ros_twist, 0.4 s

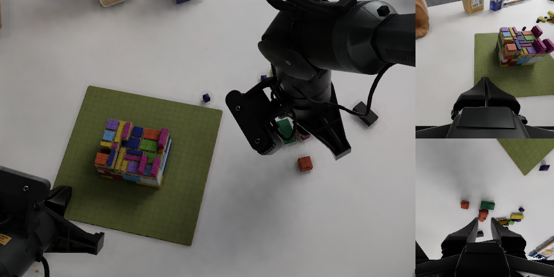R 278 -195 42, 5 -21 -98, 98 19 1, 26. L 271 132 13, 62 -40 -68, -54 -84 0, 0. Camera 8 -3 688, 39 -9 -92, -27 -96 -2

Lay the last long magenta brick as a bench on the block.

right_twist: {linear: {x: 0.002, y: -0.003, z: -0.025}, angular: {x: 0.00, y: 0.00, z: 0.00}}
right_gripper: {position: 0.028}
left_twist: {linear: {x: 0.000, y: 0.000, z: 0.000}, angular: {x: 0.00, y: 0.00, z: 0.00}}
left_gripper: {position: 0.000}
